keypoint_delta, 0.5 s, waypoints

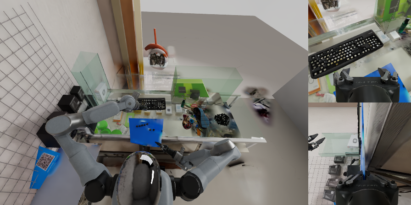R 44 1051 388, -84 0 55, 0 100 0, 4. L -73 832 613, 26 82 51, 90 0 -45, 80. Camera 1054, 2 78 62, 100 -3 0

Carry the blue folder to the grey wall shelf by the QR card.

R500482501500506500500497500 L499497502505500499497499503
